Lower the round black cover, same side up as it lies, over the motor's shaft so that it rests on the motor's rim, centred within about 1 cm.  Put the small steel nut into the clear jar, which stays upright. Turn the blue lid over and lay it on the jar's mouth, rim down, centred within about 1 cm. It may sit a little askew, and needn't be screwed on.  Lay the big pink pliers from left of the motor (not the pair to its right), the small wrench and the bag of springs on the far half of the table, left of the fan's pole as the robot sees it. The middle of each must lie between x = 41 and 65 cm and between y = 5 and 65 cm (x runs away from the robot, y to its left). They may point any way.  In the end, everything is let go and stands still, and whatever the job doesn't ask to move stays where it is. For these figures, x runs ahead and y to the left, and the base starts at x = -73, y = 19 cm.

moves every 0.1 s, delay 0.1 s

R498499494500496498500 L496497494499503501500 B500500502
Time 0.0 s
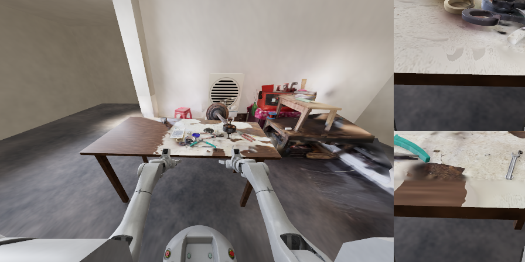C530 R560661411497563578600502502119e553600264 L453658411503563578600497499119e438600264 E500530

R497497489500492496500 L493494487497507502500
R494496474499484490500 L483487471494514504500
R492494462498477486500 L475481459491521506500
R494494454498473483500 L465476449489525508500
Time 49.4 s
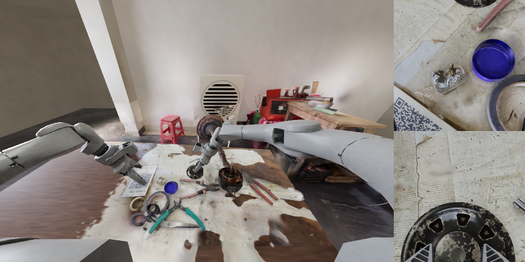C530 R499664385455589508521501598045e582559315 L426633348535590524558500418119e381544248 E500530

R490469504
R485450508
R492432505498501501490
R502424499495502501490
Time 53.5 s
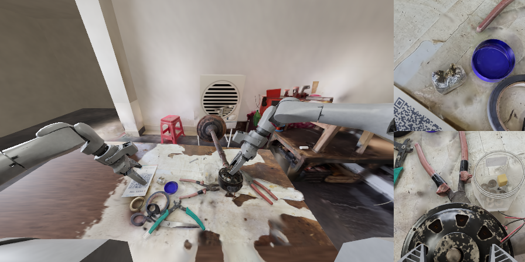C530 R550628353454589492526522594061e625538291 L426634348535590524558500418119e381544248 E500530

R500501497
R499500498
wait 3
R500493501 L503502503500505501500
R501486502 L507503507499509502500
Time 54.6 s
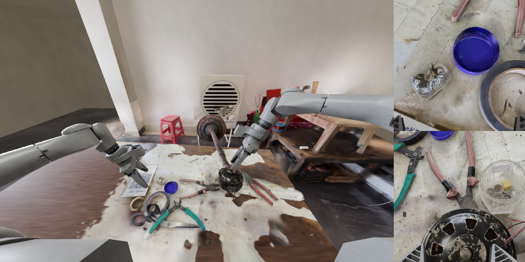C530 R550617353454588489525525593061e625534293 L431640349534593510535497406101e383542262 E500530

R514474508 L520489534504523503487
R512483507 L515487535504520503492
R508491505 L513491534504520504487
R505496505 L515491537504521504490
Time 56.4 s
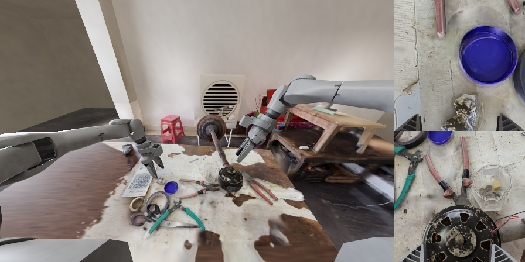C530 R555607355454589491526523594062e626528291 L441650366526596495483500401072e396537294 E500530

L499529500500506501500
L499536499500505501500
L499530498e512505512
L500521498e510500510
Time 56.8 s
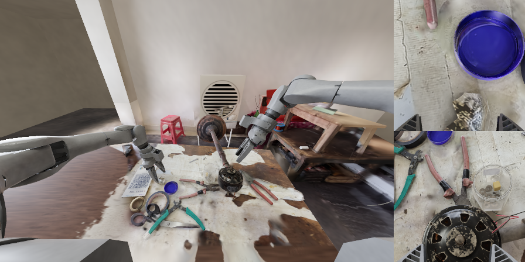C530 R555607355454588491526523594062e626528291 L441662365525596493474500403072e400541298 E500530

L501503507501499499495
L500499503500500500495
L499500501500500500490
L499500500500500500490
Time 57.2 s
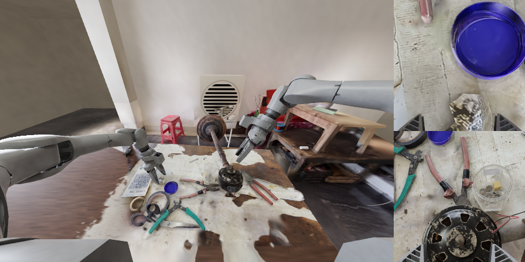C530 R555607355454588491526523594062e626528291 L442665366526596493474500403065e402541300 E500530

L499500500500500500490
L499500500500500500490
L499501500500500500490
L499501500500500500490
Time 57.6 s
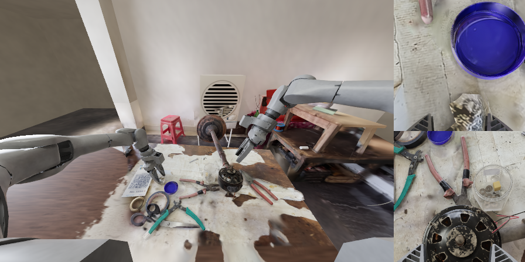C530 R555607355454588491526523594062e626528291 L441665366526596493474500403047e402541300 E500530

L500500499500500500490
L500500500500500500490
L500500500500500500490
L500500500500500500490
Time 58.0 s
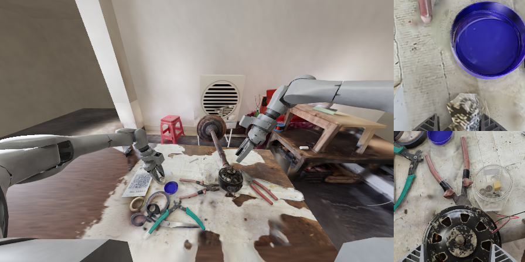C530 R555607355454588491526523594062e626528291 L441665366526596493474500403038e402541300 E500530

L500500500500500500495
L500500500500500500495
L500500500500500500495
L500500500500500500505
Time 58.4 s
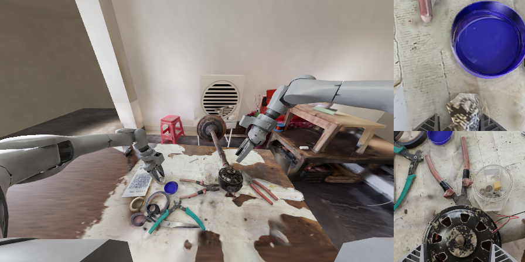C530 R555607355454588491526523594062e626528291 L441665366526596493474500403037e402541300 E500530

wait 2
L500492500
L499484500
L496475512502494501500
L494471523503488501500
L490481544505477502500e503486505
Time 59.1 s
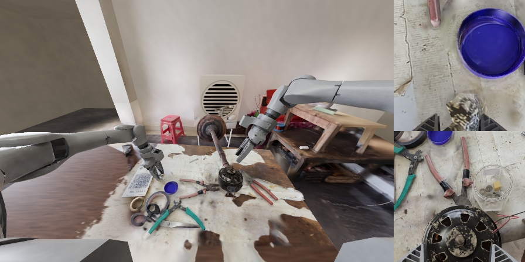C530 R555607355454588491526523594062e626528291 L441659369526597496479501402037e401538299 E500530

L487492560507469503500e511493512
L482494567509466504500
L479497562509465504500
L471499553508464504500
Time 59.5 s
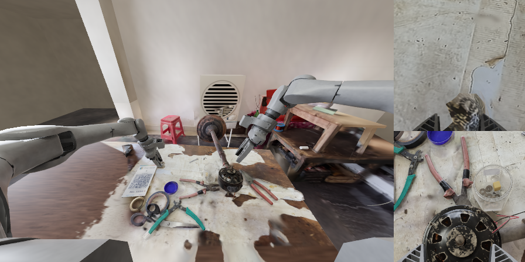C530 R555607355454588491526523594062e626528291 L434655392519597517522512403037e404536303 E500530

L467499547507465503500
L468502537506469503500
L472506530505474502500
L485520516503485501500
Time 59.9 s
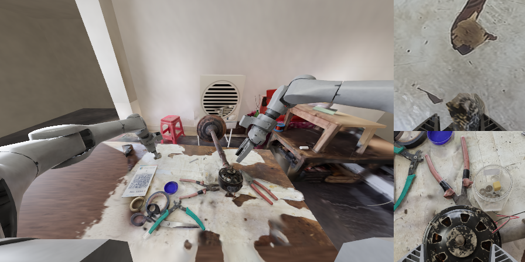C530 R555607355454588491526523594062e626528291 L421653412503594533563524426037e412539308 E500530

L495533505501493501500
L501530499
L503520499
L502509500500501499529
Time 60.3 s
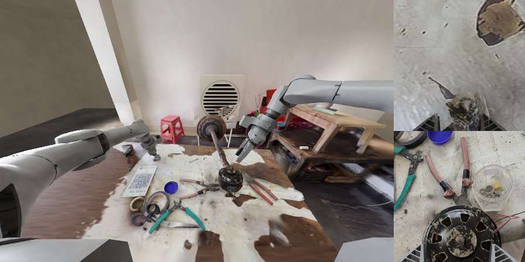C530 R555607355454588491526523594062e626528291 L417663414498594535570526434037e418544311 E500530

L502503500500501500529
L501501499500500500517
hold
hold
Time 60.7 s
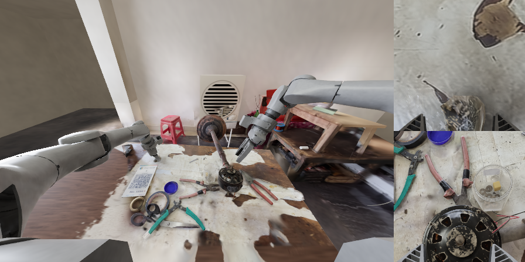C530 R555607355454588491526523594062e626528291 L418664415499594535570526433064e419545312 E500530

hold
hold
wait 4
L500492499
L500484497
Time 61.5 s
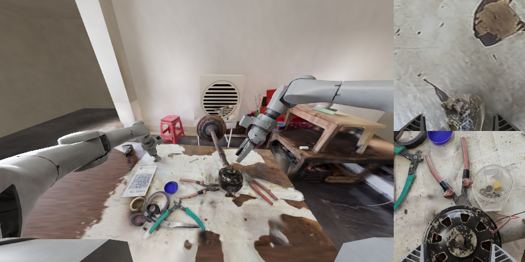C530 R555607355454588491526523594062e626528291 L418665415498594535570526433064e419545312 E500530

L502468493
L505456489500501499500
L519461477500503497495
L533472465500504496495
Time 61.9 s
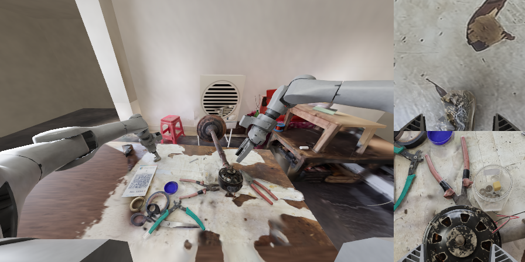C530 R555607355454588491526523594062e626528291 L422652410500594535569525432064e410541306 E500530

L541484454499506495490
L546490449498507494490
L548493448499507494490
L549495448499507494491
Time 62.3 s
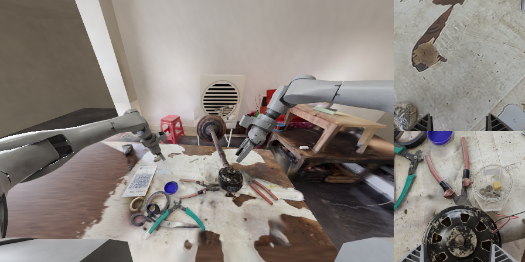C530 R555607355454588491526523594062e626528291 L441643393512593534565518427049e399540296 E500530

L550501445498507494490
L551504446498508493494
L551508445498509493500
L552510446498508493500
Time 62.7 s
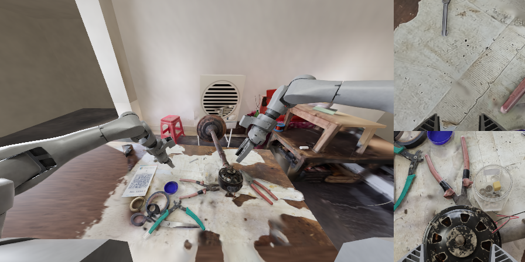C530 R555607355454588491526523594062e626528291 L460641375523592532560512421037e394544289 E500530

L553512447498508492500
L553513447498509492500e497509491
L552512450498509492500e498507494
L548507459500508492500
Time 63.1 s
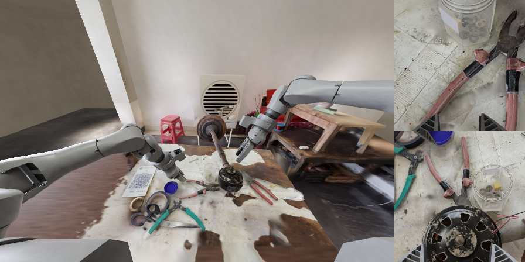C530 R555607355454588491526523594062e626528291 L485646352538589525549503413037e392550283 E500530

L534515470500505494500
L522523479499503496500
L511519492
L505514498
